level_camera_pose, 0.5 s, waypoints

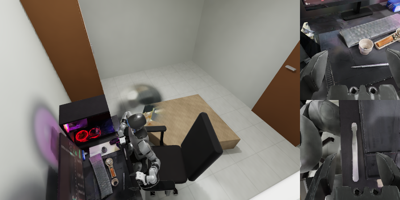R -245 1323 710, 22 72 -66, -95 0 -31, 58. L -146 1189 380, -96 28 -4, -5 -5 100, 84. Camera 1372, 0 69 73, 100 0 0
R439831428522572434405500469058 L463797345404528496495495600084

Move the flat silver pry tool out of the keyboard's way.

R440842424522572434405500469026
